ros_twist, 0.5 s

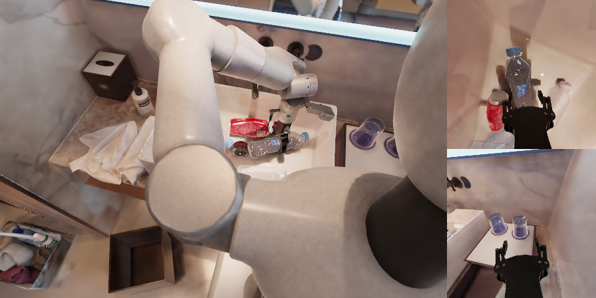R 356 -337 195, 93 22 -29, 23 -97 0, 71. L 406 93 102, 0 1 -100, -92 -39 0, 70. Camera -95 159 804, 51 13 -85, 24 -97 -1

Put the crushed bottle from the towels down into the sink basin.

right_twist: {linear: {x: 0.000, y: 0.000, z: 0.000}, angular: {x: 0.00, y: 0.00, z: 0.00}}
right_gripper: {position: 0.071}
left_twist: {linear: {x: 0.001, y: 0.000, z: 0.048}, angular: {x: 0.00, y: 0.00, z: 0.00}}
left_gripper: {position: 0.071}
